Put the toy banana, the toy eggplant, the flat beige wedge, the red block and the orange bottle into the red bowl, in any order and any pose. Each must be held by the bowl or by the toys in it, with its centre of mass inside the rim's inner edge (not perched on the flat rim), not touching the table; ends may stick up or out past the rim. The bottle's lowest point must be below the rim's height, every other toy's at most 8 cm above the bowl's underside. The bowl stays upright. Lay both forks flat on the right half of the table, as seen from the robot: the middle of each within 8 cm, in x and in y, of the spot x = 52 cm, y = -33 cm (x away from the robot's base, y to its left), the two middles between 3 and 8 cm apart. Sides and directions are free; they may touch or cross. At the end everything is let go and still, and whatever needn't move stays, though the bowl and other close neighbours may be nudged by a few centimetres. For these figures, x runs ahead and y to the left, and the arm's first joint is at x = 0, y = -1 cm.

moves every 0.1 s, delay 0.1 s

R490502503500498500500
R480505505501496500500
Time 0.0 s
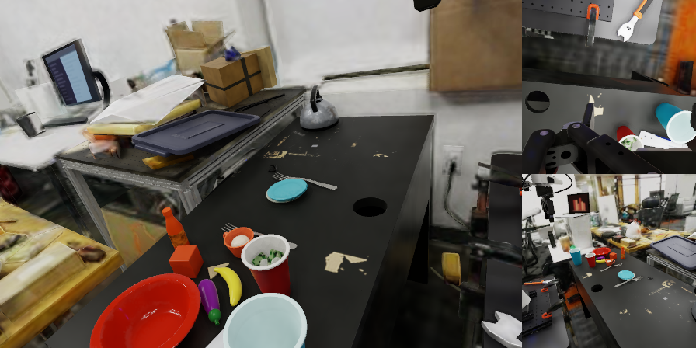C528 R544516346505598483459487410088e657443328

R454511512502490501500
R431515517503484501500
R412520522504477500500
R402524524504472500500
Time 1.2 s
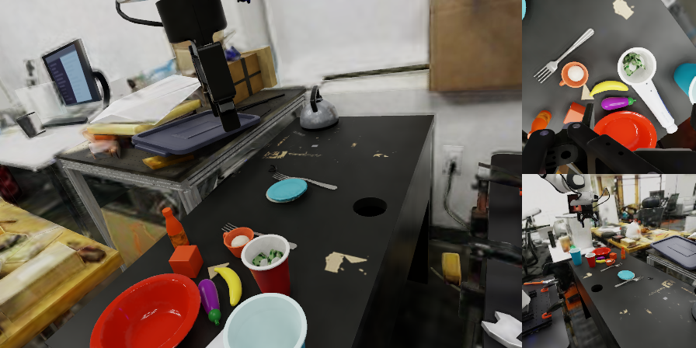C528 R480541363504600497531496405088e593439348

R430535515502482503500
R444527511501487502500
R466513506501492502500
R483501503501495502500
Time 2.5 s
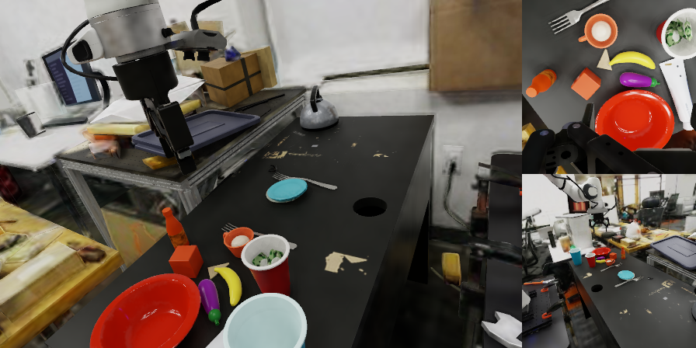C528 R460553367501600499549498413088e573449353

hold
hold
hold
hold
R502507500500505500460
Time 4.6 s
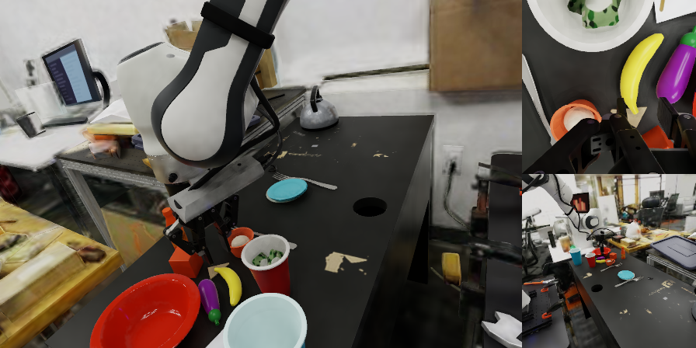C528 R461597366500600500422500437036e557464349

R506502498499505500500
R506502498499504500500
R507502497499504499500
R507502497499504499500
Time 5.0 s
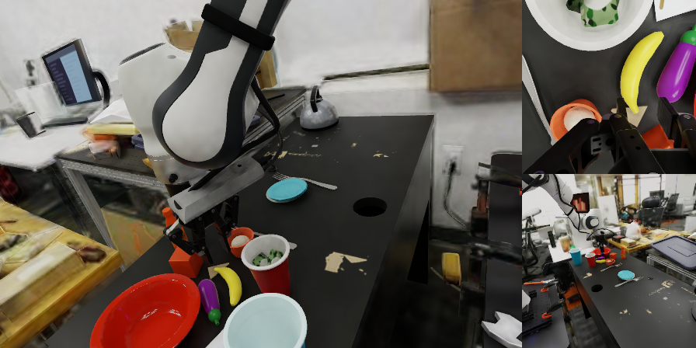C528 R461597366500600501422500438036e557464349

R507502498499504499500
R506502498499503499500
R505500499
R503499499
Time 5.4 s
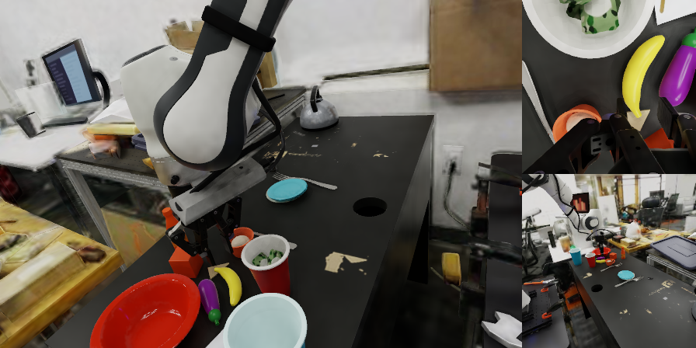C528 R462598366500600500420500440036e557464348

R502498500
R501498500
R500499500
hold
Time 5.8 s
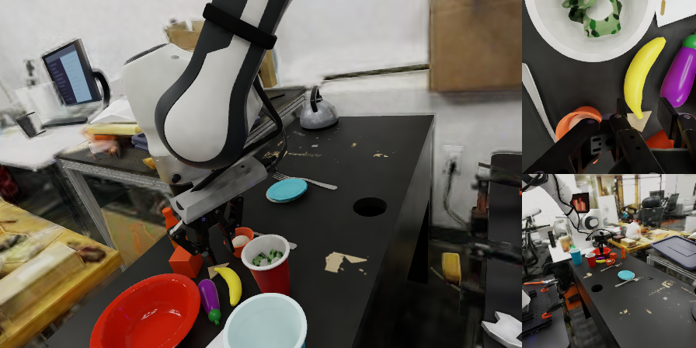C528 R463597366500600500419500441036e558463348

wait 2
R497511500
R494522501
R494533501
R493541501
R492540501
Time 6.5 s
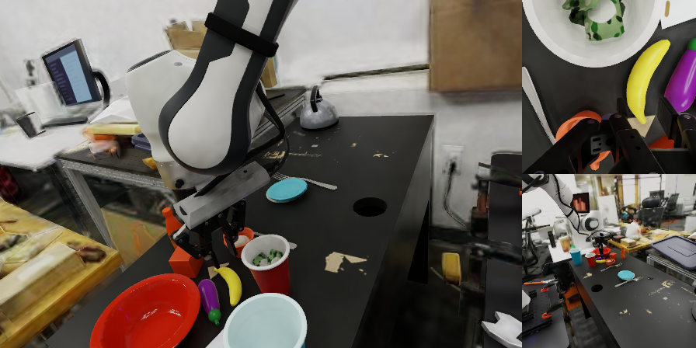C528 R464601366501600500419501441036e557465348

R490535501
R488526501
R487519501
R490511500
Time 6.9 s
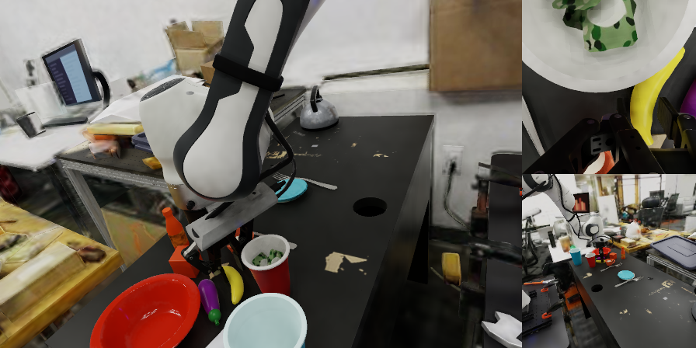C528 R465609366502600500419501441036e553469348

R493506499
R493504499
R493504499
R493504499
R493504499
R494504499499499501465
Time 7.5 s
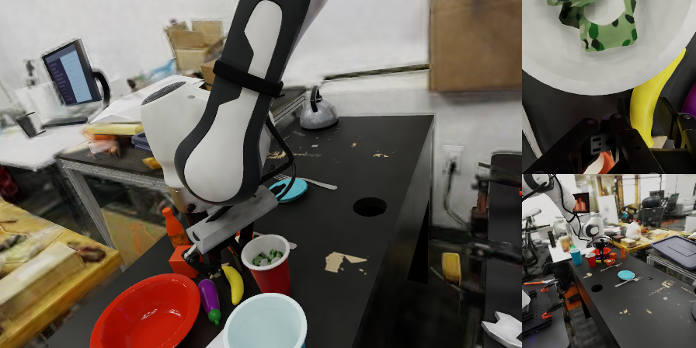C528 R465610366501600500419501441036e553470348

R494504500499499501465
R495504501499499501468
R497504502499499500477
R498504502500499500480
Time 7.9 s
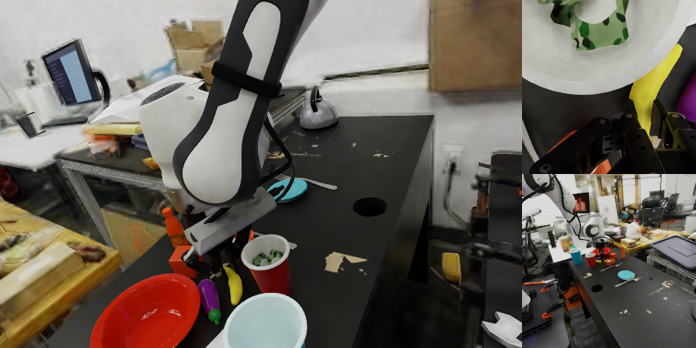C528 R463610365500600500419500441020e553470348

R500504501500499500480
R501504501500500500480
R501503500
R501503500
R501503500
R501497500
R501490500
R500472499500499499490
R499453499501498499490
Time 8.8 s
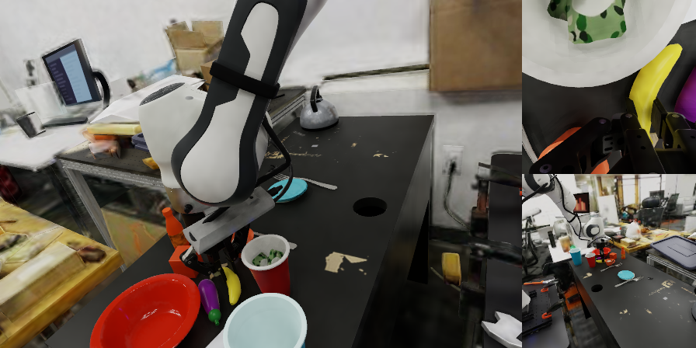C528 R462610366500600499420499441020e553470349

R492428493502494498490
R488408487503491496490
R472413475505488495490
R458426465506486495490
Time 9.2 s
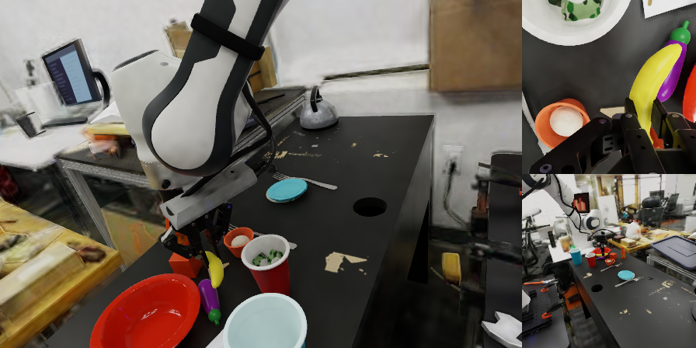C528 R457595364499600500423499436020e555466348

R445468461507485495490
R437506461508485495490
R445545474508487495490
R455570485508488496490
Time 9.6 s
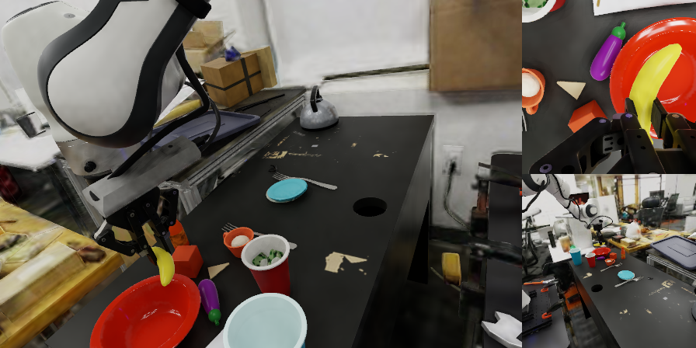C528 R442582350501600503433503426020e552471343

R470570497507492497490
R480557504506494497490
R485534506505497499490
R487517506505498500490
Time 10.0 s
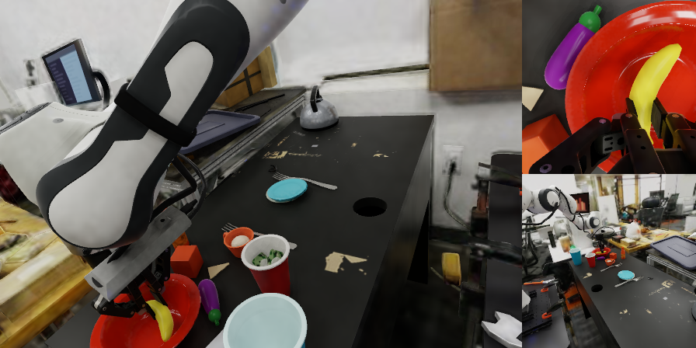C528 R435606347505600506439508421020e543491341

R490504506504499501490
R494502506504499500490
R501501507504499499490
R505500506504499499490
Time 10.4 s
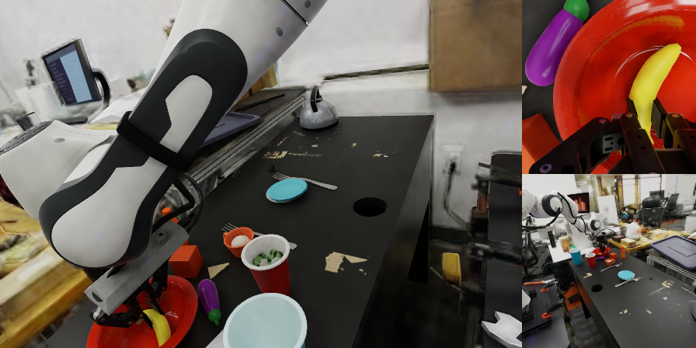C528 R432609347503600507440507421020e541496341

R506500506504499499514
R506500506504499499509
R506500506504499499509
R505498506504499499500
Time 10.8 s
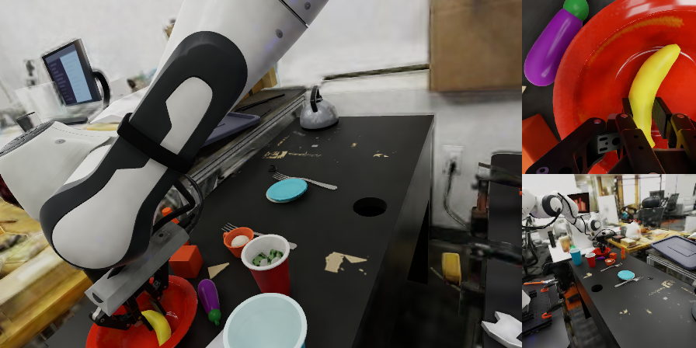C528 R433610347504600507440507421028e541496341

R503494506504499500500
R502492505503500500500
R502492503
R503493501
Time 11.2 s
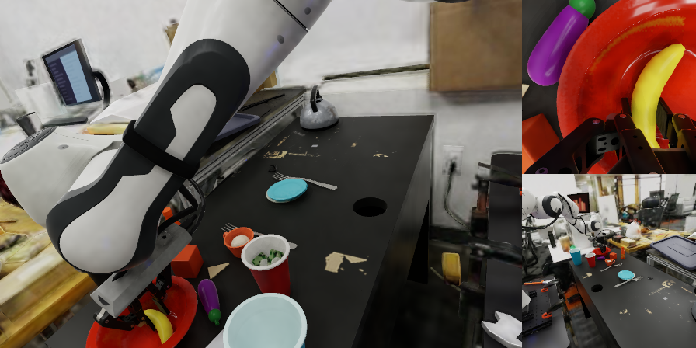C528 R433610348504600509441509420029e541497341

R503494500
R504496499
R503498499
R503500499
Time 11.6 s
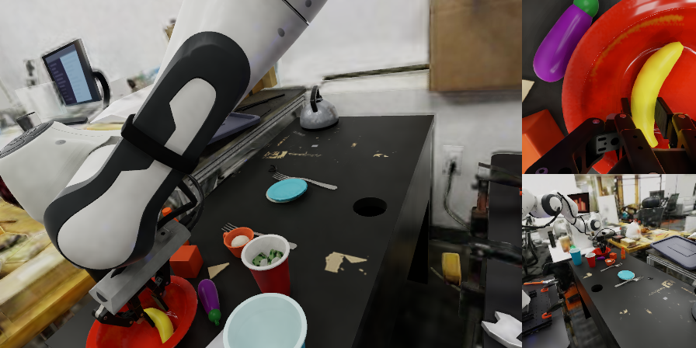C528 R433609348504599510441510420029e541496340

hold
hold
hold
hold
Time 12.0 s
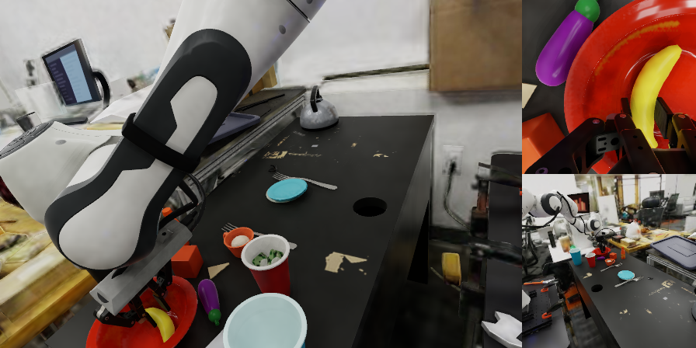C528 R434609348504599510440510421029e541495340

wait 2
R498492499
R498484498
R498463498
R499446497500499500500
R506439513498492499538
R512440529497484499538
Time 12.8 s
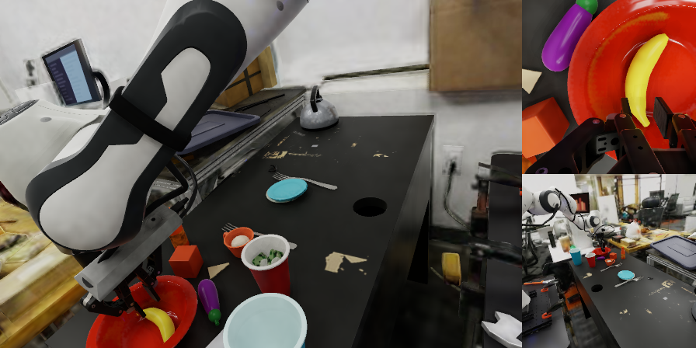C528 R431599348502599510440509420030e543490341

R521459555494474499536
R528478574491467498526
R525501573490468498517
R518516563490472500508
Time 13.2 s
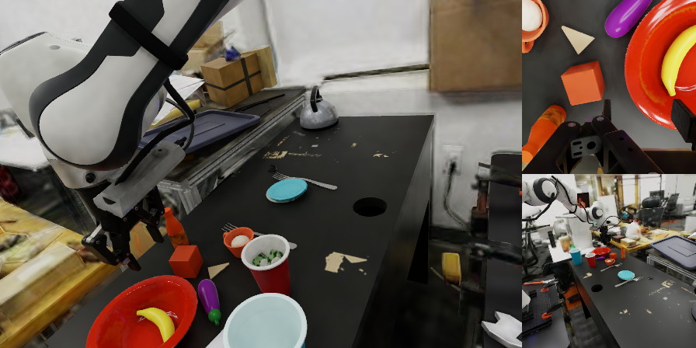C528 R435586365502600508460508409064e547480347

R509524536492480501500
R502527513494487502500
R498520496495492502500
R496512490496495502500
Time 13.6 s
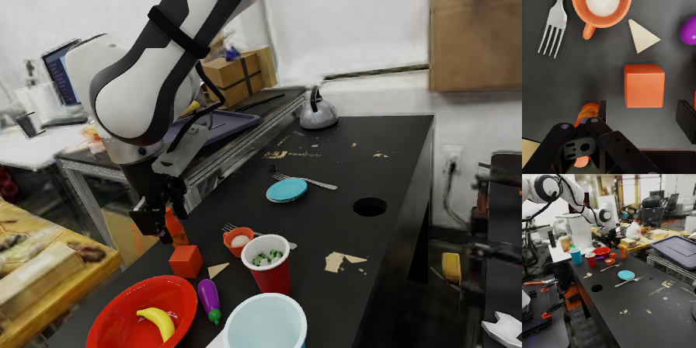C528 R441591380502600503477503403067e549479357

R495506491496496502500
R494503495497497502500
R494502497497498502500
R494502497497498502500
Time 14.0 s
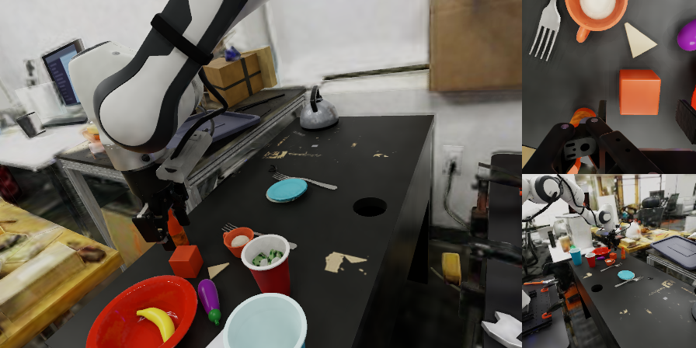C528 R441593379502600502478503402067e549479357

R494502497497498502500
R494502497497498502500
R495502497497498502500
R496502498
R497502500
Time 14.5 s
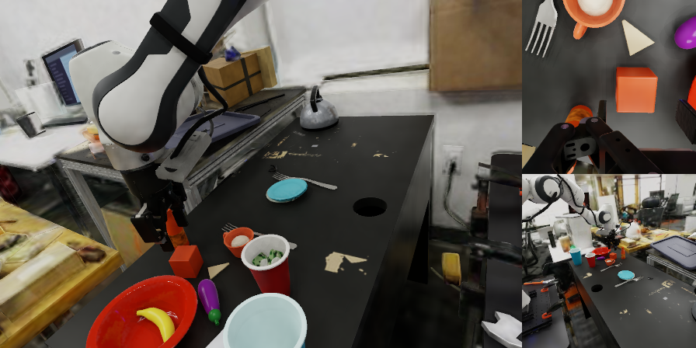C528 R441593378501600501480501402067e549479357

R498503501
R498502500
R498501500
hold
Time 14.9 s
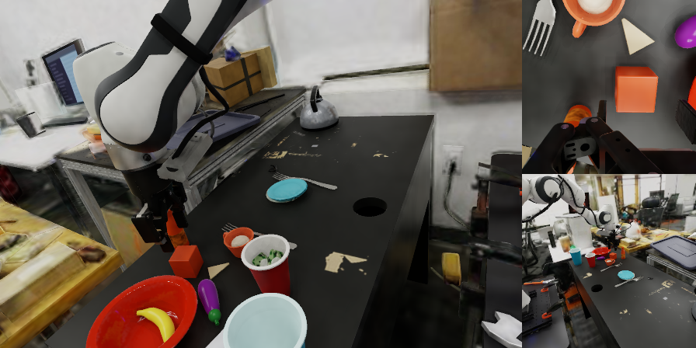C528 R440593378501600499481499402067e549479358

R498499500
R498499500
hold
hold
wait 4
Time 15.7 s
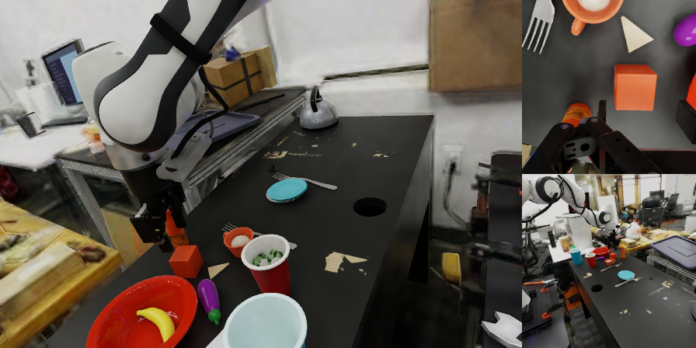C528 R440593378500600499481499402067e549480358

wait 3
R499507500
R497514501
R497524501501501500500
R497532501
R497532501
